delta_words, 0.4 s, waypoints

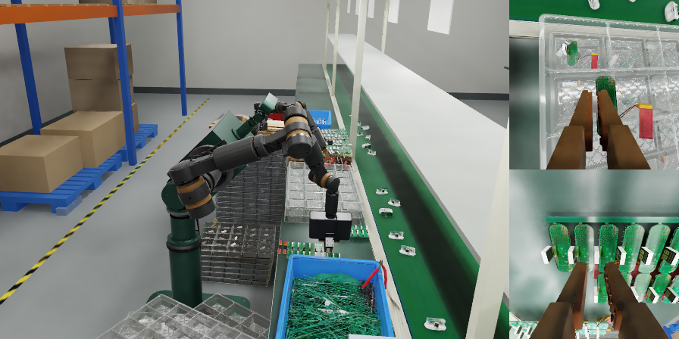R 262 820 1428, 3 98 21, -99 1 11, 12. L 354 698 2095, 47 86 -22, -14 -17 -98, 3. Base. Camera 865, 0 34 94, 100 0 0

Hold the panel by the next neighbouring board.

R right 0 tipaway 0 close 1 L right 5 up 4 away 26 tipnear 1 ccw 4 tipright 1 close 3 B500500500
